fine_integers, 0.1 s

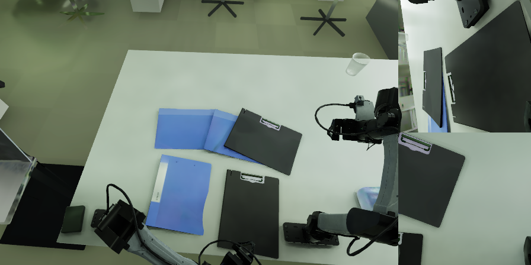R 275 -419 320, 46 0 -89, -2 -100 -2, 97. L -97 -100 153, 59 -64 -49, -47 22 -85, 97. Camera -161 43 968, 53 4 -85, 7 -100 0
27540,-41881,31977,-30419,404,-7427,9741,-9742,-10026,15271,-11377,22281,-14007,9696

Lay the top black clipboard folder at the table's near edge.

27541,-41880,31985,-30416,403,-7446,9819,-8555,-7020,13974,-10282,22466,-12466,9820
